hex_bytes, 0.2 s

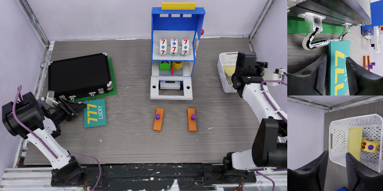R 423 777 569, 68 46 58, 4 76 -65, 30. L -310 942 479, 51 27 82, 48 -88 -1, 34. Camera 970, -2 87 49, 100 2 0

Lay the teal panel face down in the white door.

800800800800800800AA07FC80080B8057FC8029E4
